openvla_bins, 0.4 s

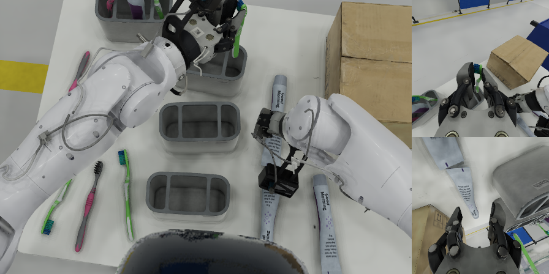R 132 -14 1255, -27 1 96, -91 -32 -25, 57. L 51 -210 1078, 72 -55 43, 69 66 -31, 14. Camera 1283, 0 -27 -96

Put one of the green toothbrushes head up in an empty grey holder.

130 135 140 129 129 125 132 130 131 145 128 128 128 0
